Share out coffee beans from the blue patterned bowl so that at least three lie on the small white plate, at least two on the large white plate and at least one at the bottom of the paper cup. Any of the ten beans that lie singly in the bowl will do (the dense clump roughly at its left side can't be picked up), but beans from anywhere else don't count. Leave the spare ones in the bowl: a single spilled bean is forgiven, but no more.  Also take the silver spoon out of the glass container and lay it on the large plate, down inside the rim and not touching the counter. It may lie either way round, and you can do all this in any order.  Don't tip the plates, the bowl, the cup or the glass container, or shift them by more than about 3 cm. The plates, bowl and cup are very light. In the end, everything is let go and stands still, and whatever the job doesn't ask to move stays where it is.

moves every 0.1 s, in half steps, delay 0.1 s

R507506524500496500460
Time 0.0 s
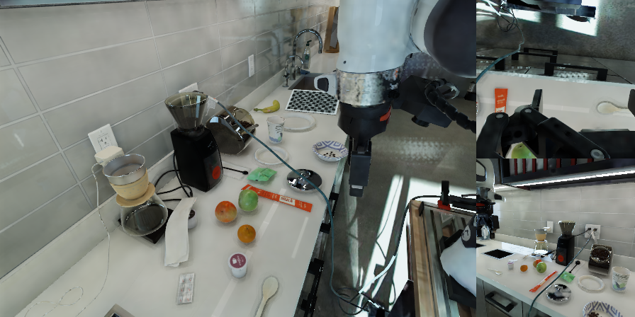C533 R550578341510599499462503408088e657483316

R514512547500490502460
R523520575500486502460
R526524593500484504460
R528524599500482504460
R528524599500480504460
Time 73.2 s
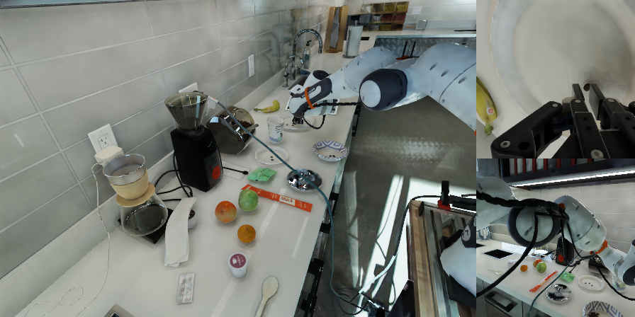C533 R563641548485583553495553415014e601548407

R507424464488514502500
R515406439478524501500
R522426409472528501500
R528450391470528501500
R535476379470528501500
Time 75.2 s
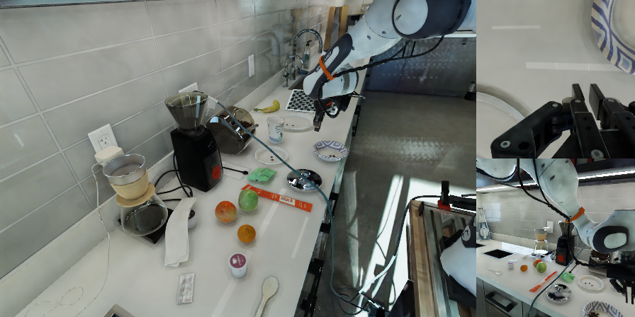C533 R579628495500598518449515415014e599503384

R520492409478524503500
R515490429484518503500
R515500431482520503500
R515510427482522503500
R515520423480524503500
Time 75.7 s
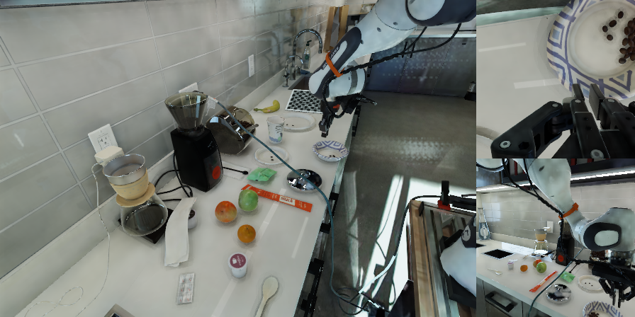C533 R583629482501600508440507420014e600498380

R510514442484520501500
R506522460488514502500
R499528476494508502500
R497532484496506502500
R494532494
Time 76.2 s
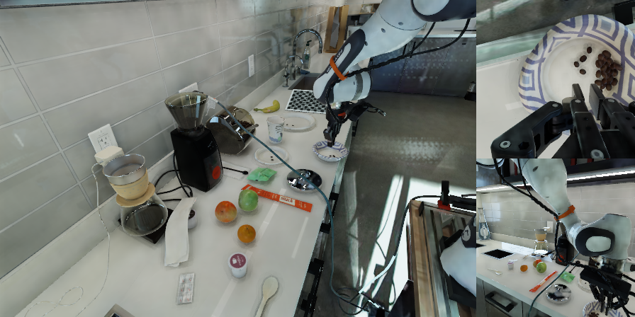C533 R586635470501600500433500426014e601497378

R492532504
R489524514
R487524517
R487524521
R487526523
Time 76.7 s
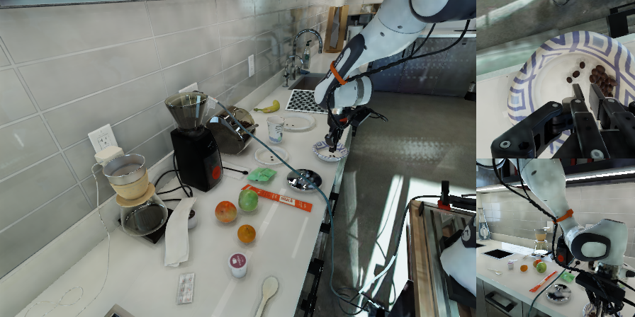C533 R587639467501600498432499427014e601497379

R487526523
R489528526
R489526526
R489520526
R489514528
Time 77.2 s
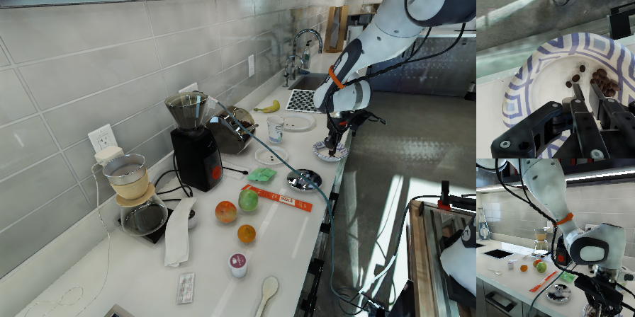C533 R587642466501600498432499427014e600499380

R489510528
R489508528
R489508528
R489506526
R493506522
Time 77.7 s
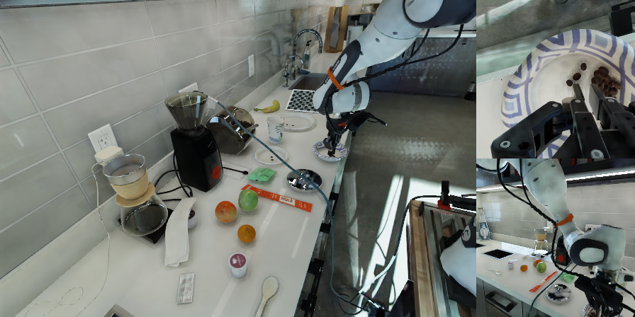C533 R586643468500600499431500427014e599500381

R495504516
R498504508
hold
hold
R500496496
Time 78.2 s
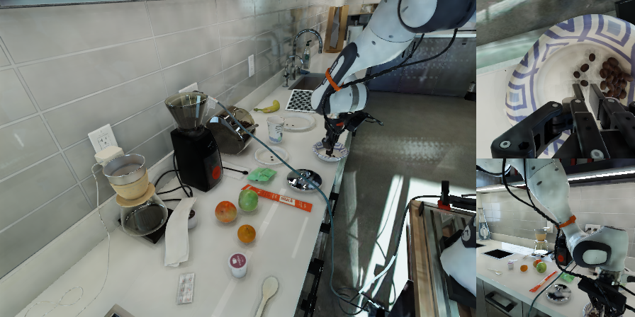C533 R586644470500600500432500427014e599501382

R500496496
R500496496
R500496496
R500496496
R500496496
R500496496
R500496496
R502500496
R502504496
R502508496
R502512498
R504514498
R504518498
R504516498
R502516498
R502514500
R502512500
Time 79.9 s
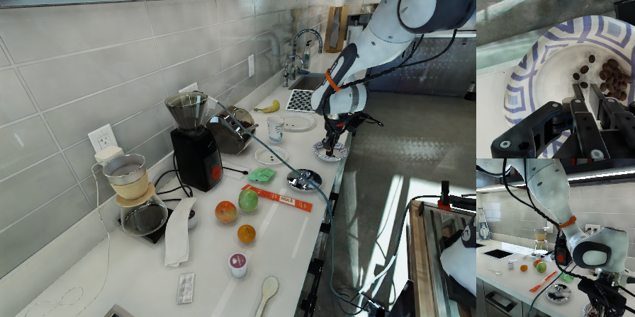C533 R586645470500600499432499427014e599502383

R502512500
R502512500
R502510502
R502508502
R502504504
R500502504
hold
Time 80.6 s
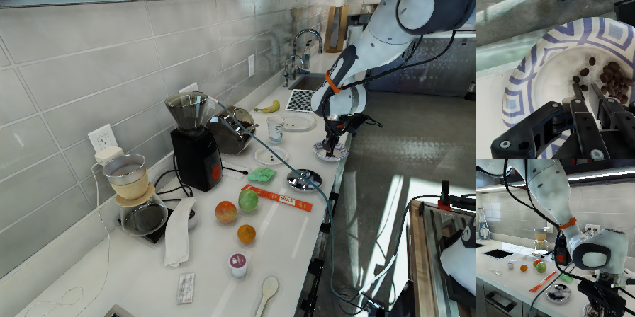C533 R586646470500600499432499427014e599502383

hold
hold
R500502500500500500486
R500500500500500500486
R502500500500500500489
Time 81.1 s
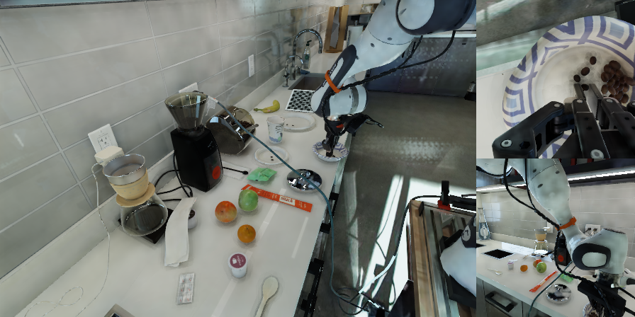C533 R586646470500600500432500427009e599502383

R502500500500500500493
R502492500500500500493
R502486500500500500493
R496462504
R490440510
R479400517500490500493
R473368519500480498493
R461344520498468498493
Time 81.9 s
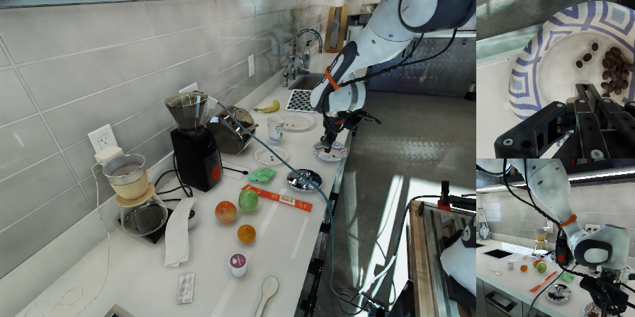C533 R584641473499600502434501425007e599501382

R455334522498462496493
R443344534498458496493
R432360543500456494493
R430398547500460494493
R430428547498466494493
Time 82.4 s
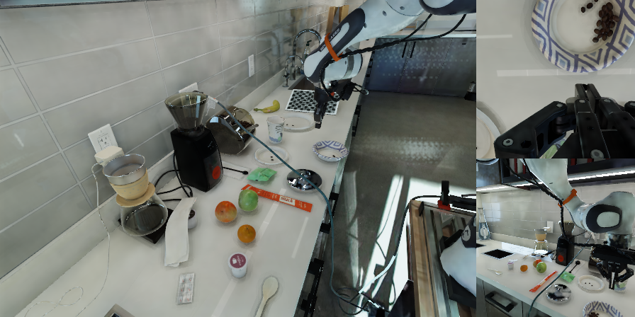C533 R572615482497600505453503412007e602495376

R434452549498468492493
R454472540496478492493
R454486544498478492493
R450492550498476492493
R440492558498474492493
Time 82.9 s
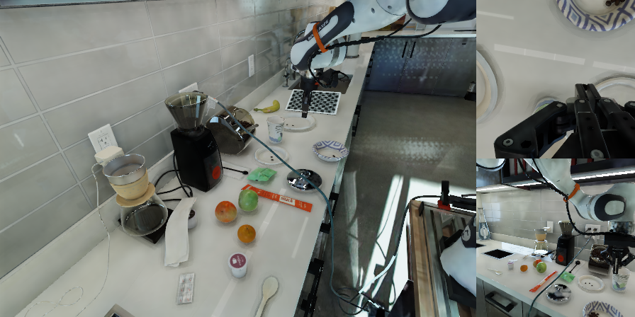C533 R559608490496600506470504405007e599499380

R452490548498480492493
R450494552498480492493
R448496556498478492493
R439498562498474492493
R452496550498480492493
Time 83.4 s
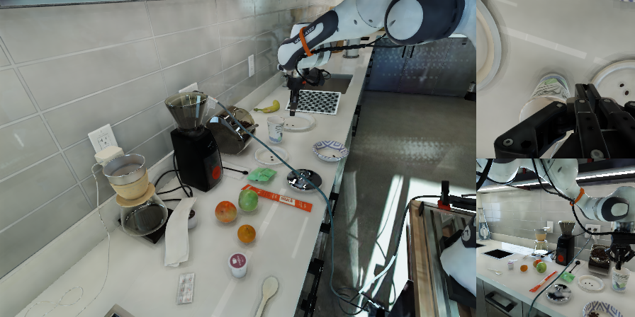C533 R548608499495600507483506402007e594509387

R454498550500480492493
R458496544500482492493
R460494542500482492493
R464492537500486492493
R473490533500488492493
